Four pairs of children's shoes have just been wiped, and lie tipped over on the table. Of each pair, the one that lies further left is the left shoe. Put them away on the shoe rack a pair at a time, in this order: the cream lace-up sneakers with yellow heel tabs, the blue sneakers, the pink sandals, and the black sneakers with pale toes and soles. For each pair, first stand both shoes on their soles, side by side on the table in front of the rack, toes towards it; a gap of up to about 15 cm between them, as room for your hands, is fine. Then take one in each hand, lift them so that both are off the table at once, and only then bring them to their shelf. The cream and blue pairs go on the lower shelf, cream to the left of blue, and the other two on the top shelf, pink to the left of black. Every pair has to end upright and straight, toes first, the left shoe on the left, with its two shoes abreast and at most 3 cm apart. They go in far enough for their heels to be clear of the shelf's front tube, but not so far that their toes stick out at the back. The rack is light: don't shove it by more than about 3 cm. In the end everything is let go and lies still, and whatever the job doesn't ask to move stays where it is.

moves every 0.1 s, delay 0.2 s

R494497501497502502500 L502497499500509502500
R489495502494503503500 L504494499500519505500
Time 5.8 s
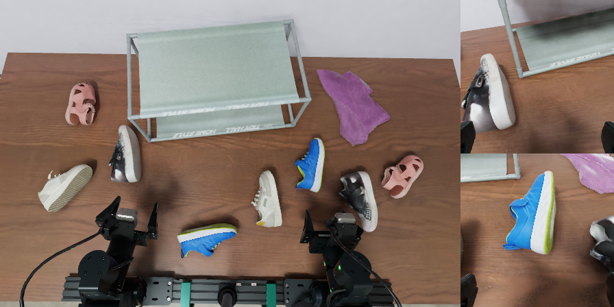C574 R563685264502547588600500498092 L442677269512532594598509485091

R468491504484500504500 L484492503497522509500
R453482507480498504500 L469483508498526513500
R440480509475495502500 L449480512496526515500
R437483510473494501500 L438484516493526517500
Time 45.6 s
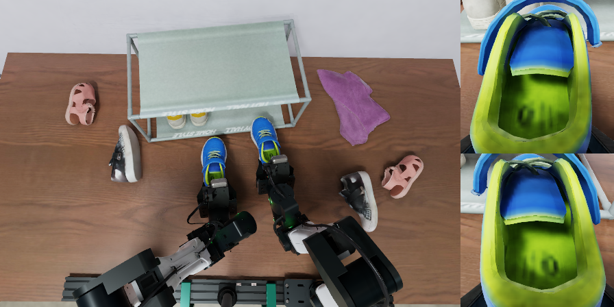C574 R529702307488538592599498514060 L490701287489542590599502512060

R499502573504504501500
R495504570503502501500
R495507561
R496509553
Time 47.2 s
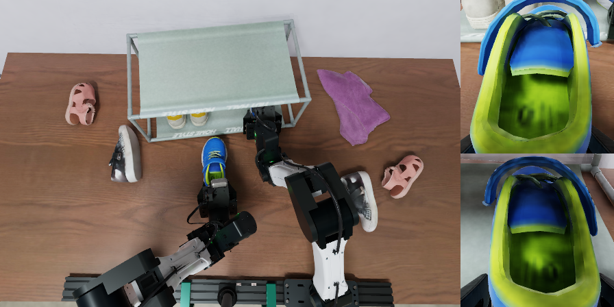C574 R524709348494541591600498508072 L490701287489542590599502511060

R512489447499502502500 L500504500500499502500
R516486442500504503500 L502508500499499503500
R534483448498508504500 L507506503501499503500
R549482455496511505500 L514504506502498502500
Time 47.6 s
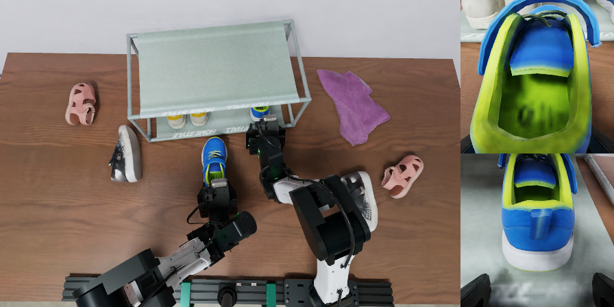C574 R527707333493542590600498509072 L490701287489542590599501512060

R564481466492514506504 L533501518504497503500
R575483472489516507500 L549498529505495504500
R576483474489515509505 L546502543504495506500
R573484474489513509500 L536504553503495508500
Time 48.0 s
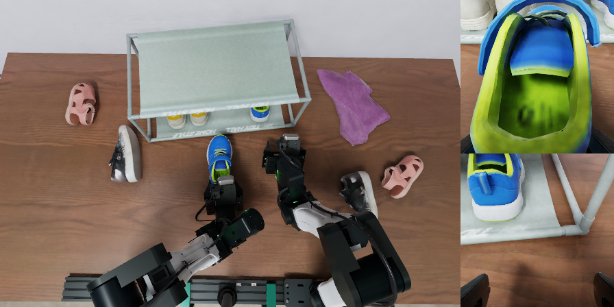C574 R543701316501549587600500499075 L497702290487541590599502513060

R572482477490512510500 L518508561501497509500
R571477481491511509500 L503510568500498510500
R571475482492510509506 L494511570500500508500
R571470486494509508506 L495512570500502507500
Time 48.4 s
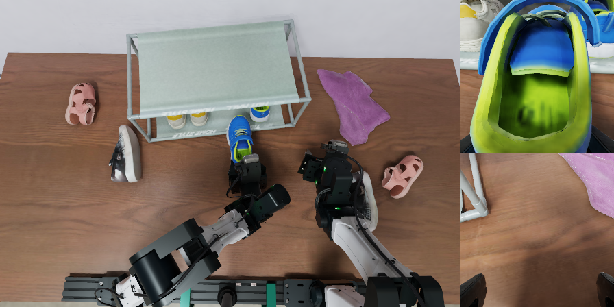C574 R571696306514563576597506478079 L510702307483537591598502518060

R573475485493509509505 L496513567500503506500
R574481483491509509500 L497513566500504505500
R575482482492509510500 L499515557499503503500
R575485481491509510500 L500517549498503501500
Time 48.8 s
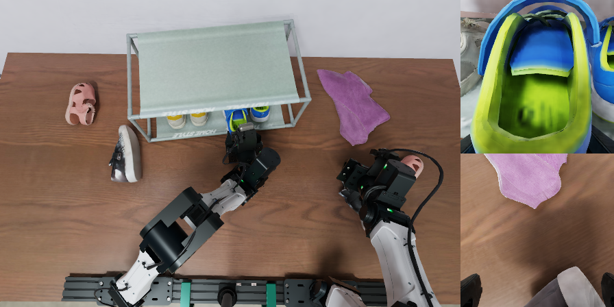C574 R597691296519576563591511459086 L507702330480532592598501521060

R566485483493508509505 L502522534495503500500
R556483487496506507505 L503528523492503500500
R536486493499504504500 L503529513491502501500
R522489498500502503500 L502527508492502500500
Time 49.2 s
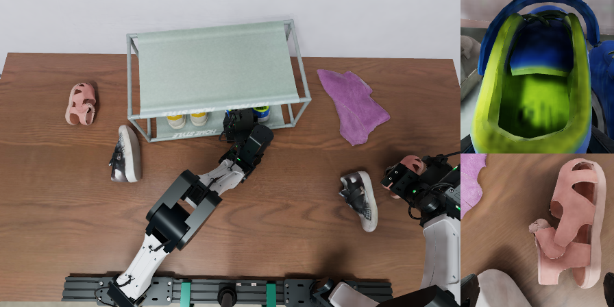C574 R621687286518585549582515444089 L505704345480533592598500521060

R510495501 L501520506495501500500
R509498502 L500516506497500500500
R507500501 L500514504497500501514
R506500501 L499513502497500501514
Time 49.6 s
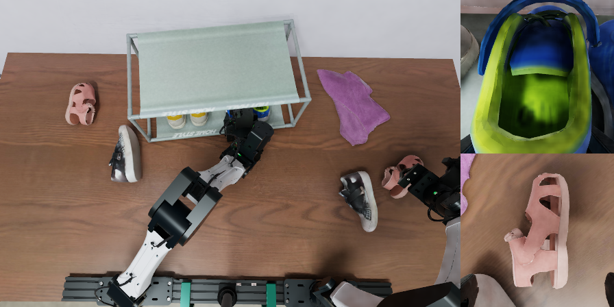C574 R627683285518586548580516442090 L506709346481539590598502520060

R506500502 L503509493498500501509
R506500502 L507504484498501501500
R505500501 L506501467498500501500
R502500501 L507496452499500500500
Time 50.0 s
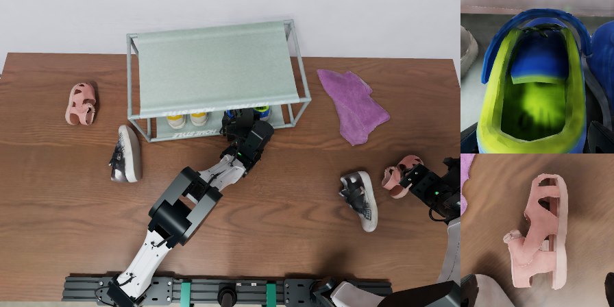C574 R627683285518586548580516442090 L506709346480539590598502521072

L507493441498501500500
L505492437498502500500
L484491449495503499500
L464493460492504500500
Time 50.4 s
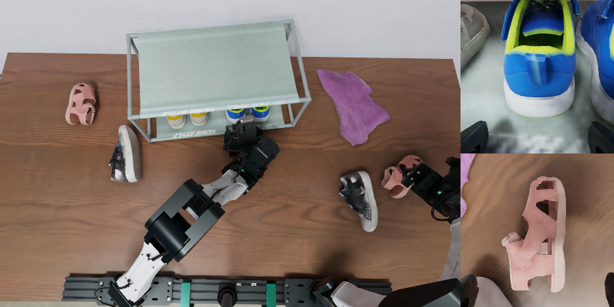C574 R628683285517586548580517442090 L508707331482540590598503518072

L444494473489507500500
L433494482486510499500
L429493486485513499505
L432492486486516498505
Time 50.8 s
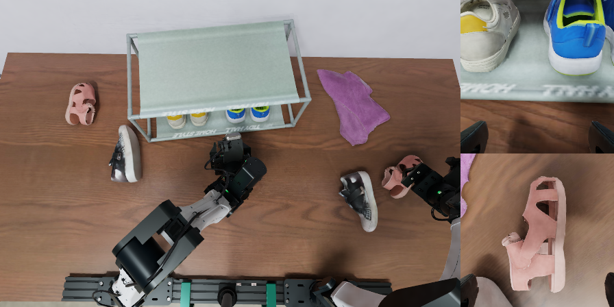C574 R628683285517586548580517442090 L495702317485547587599503515072

L436493485486518499505
L437495484486520500500
L438496483486521501500
L439495483486521501500
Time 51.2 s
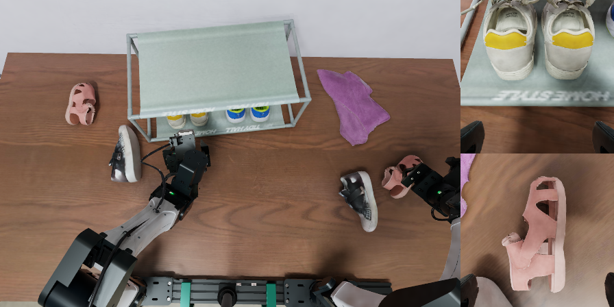C574 R628683285517586548580517442090 L466695314491556582599500511078

L440489488489521501500
L440482495492521501500
L443485507492520500506
L444487519493518500506
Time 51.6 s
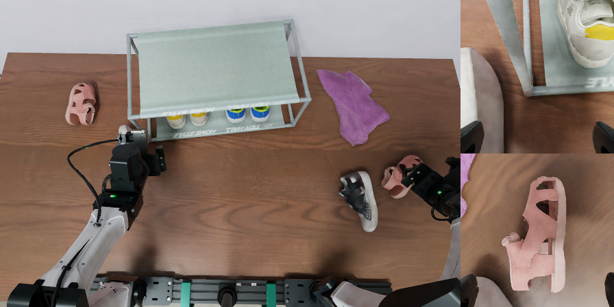C574 R628683285517586548580517442090 L437692308496569573600502505079

L448494531492517501505
L450502537490516501500
L450500545492515501500
L448498549494514501500
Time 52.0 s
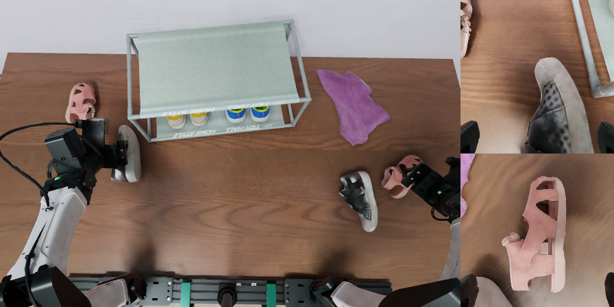C574 R628683285517586548580517442090 L414688313500577564600502497086

L446496549495513501500
L446495548495512502500
L450494544495511501505
L454494541496510501505
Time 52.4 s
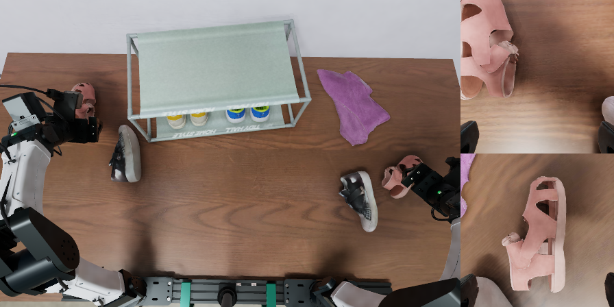C574 R628683285517586548580517442090 L394686328504584555599502490086

L468501530496508499500
L480507520497506497500
L492511510498505496500
L498512506499504497500
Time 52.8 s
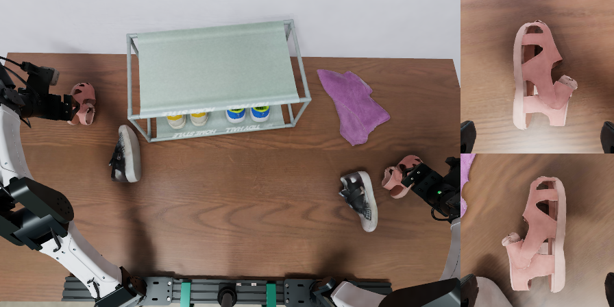C574 R628683285517586548580517442090 L379682340505587548599503485090

L501512503499504496500
L502512502499503496500
L502514502499503496500
L502515501499503496500
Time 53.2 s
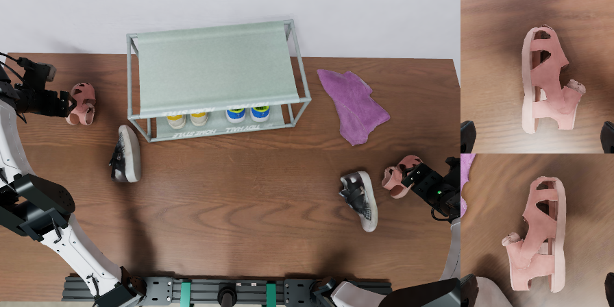C574 R628683285517586548580517442090 L378682341505588548599503483090

L502513501499502496500
L501507500
hold
L500498501
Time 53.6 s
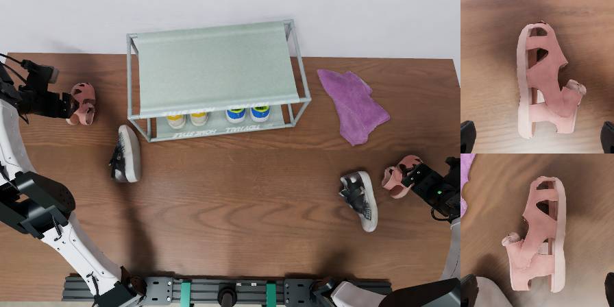C574 R628683285517586548580517442090 L378685342509588546598500482090

hold
hold
hold
hold
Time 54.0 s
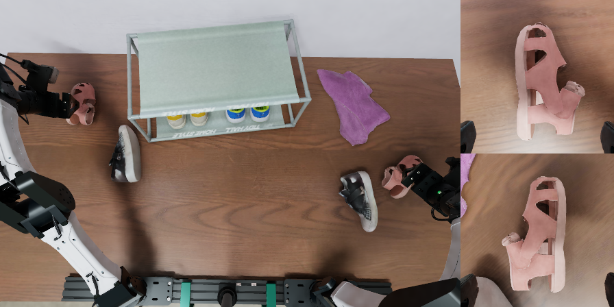C574 R628683285517586548580517442090 L378685342510588547598499481090

R497504501498499501500 L503509497499501497500
R493509503496497502500 L506517494498501493500
R490521501492497504500 L507530491496501488500
R488531500490497506500 L507541488495500485500
R486542498489497507500 L508550491495500486500
R486549497489498507500 L510554495494500487500
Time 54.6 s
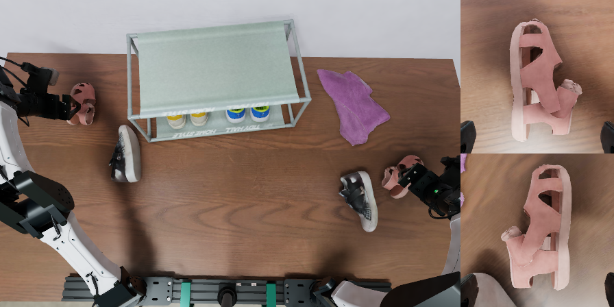C574 R626688285512589544580518442090 L378688341515587547598493481090

R489546501492498505500 L517549505496501491500
R491544503494499503500 L522544513497501495500
R492536501496500502500 L520532514498501497500
R492529499497500502500 L519524513499501498500
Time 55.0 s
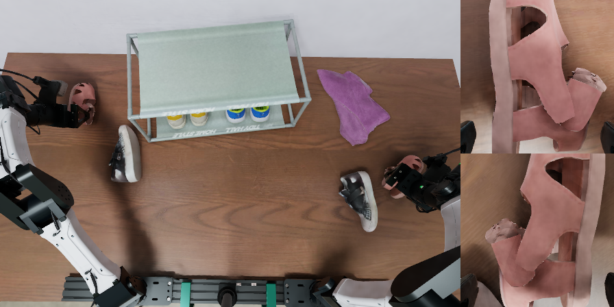C574 R625700287506593537580518443090 L379702340524587543597483481090

R492520497497500501500 L514516510
R492516495497500501500 L508509506
R491513494497500502462 L506507502499499499466
R491513493497500502462 L506506502499499499466
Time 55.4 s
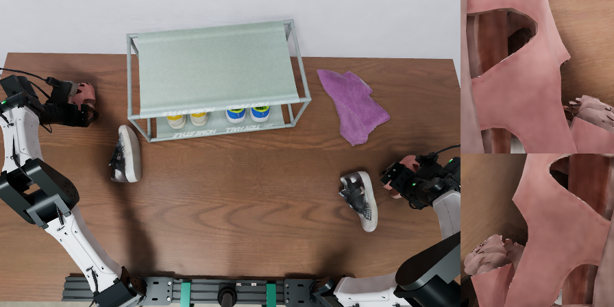C574 R625706289506593537580517443090 L382708344525587543596483479090

R497508494498501501476 L501504501500498499473
R503504494499502500486 L495503500500497500482
R503504495499502500487 L496503498499498499483
R502504496499502500487 L499503499499499499484
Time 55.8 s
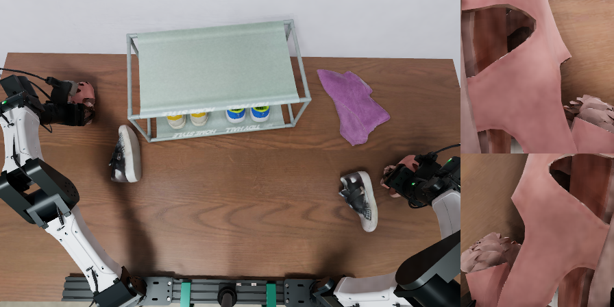C574 R625707290506593537581517443060 L382708344525586544596483480063

R504494499501502499490 L499495501500499500484
R506483501502502498490 L498486502501499501490
R504476499501501498490 L498477502
R503470498500501499490 L498470502
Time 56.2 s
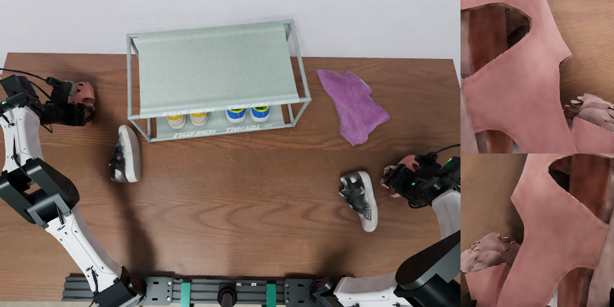C574 R625706289506593536580517443060 L382709344525586544596482480062

R503469498 L498471502501499500490
R505469501503501496490 L499474501
R506476501503501496490 L499485501
R505482500503501497490 L499495500
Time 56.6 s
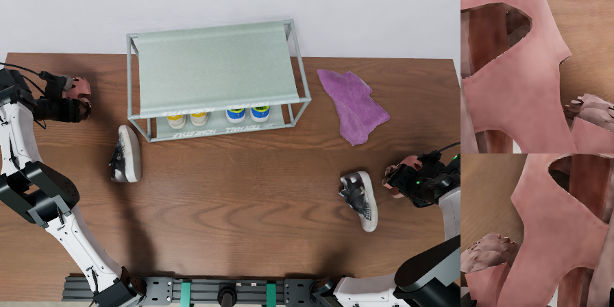C574 R624702288503594533580518443060 L382701344525587543596482480061

R505486500503501497490 L499497500
R504487499502501497490 L499497500
R504487499502501497490 L499497500
R505487499503501497490 L499497500
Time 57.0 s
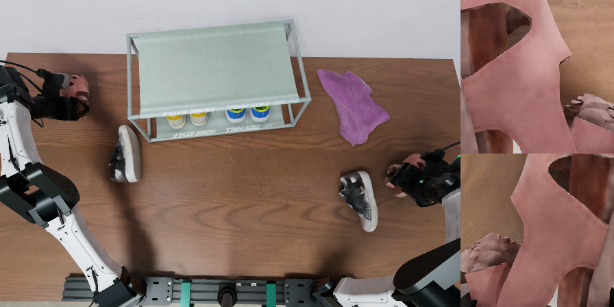C574 R624700289503594534580518443060 L382699344525586544596482480061

R505489500503501497490 L499498500
R503493500 L499498500
R501498500 L499498500
hold
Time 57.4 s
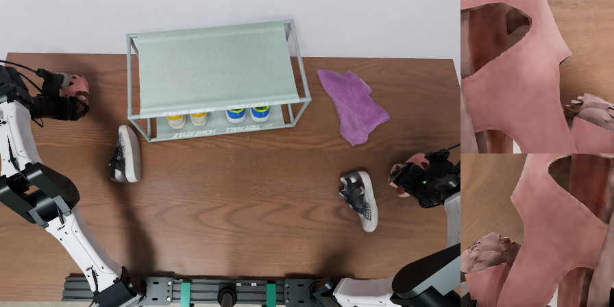C574 R625697288505593536580517442060 L382699345525586544596482480061

hold
hold
hold
hold
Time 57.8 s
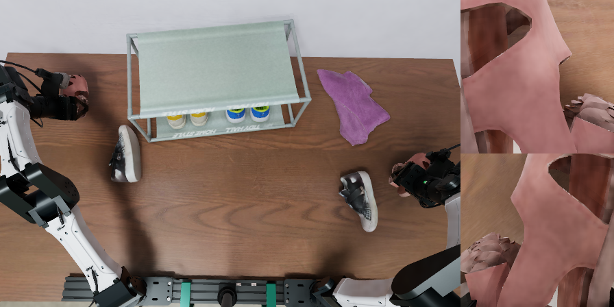C574 R625696289506593536580517442060 L382698345525586544597482481061

R489495507504492503504 L509494492499499497504
R480488513509483507500 L518490483498498494500
R459478523515468515500 L533483467499497491500
R444470531519457521500 L542468459502495490500
R433462536519451527500 L551456449504494488500
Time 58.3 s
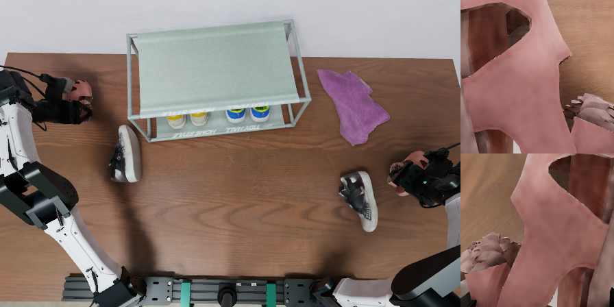C574 R622695289499592538583522449060 L385702340529587540596476483061

R427463536517449531500 L556455445505494486500
R419474529510456532500 L560463441504494485500
R416483523506464531500 L561470440503494484500
R411495508500475526500 L561473439502494484500
